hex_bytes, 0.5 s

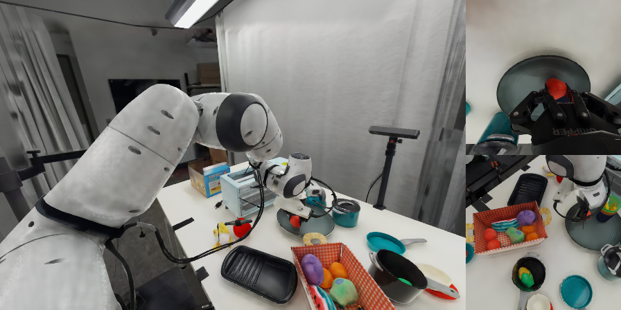R 239 547 688, 3 98 20, -77 -10 62, 42. Camera 590, -3 29 96, 100 9 0

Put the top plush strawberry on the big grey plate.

7FB7FD80680080080055D
